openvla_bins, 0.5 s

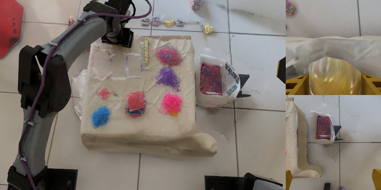R 360 -55 460, 4 -16 99, 100 6 -3, 93. L -88 -207 807, 7 2 100, 98 20 -7, 52. Camera 716, -1 -31 -95

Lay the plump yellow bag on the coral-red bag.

128 128 128 128 128 128 255 129 124 84 129 132 137 133
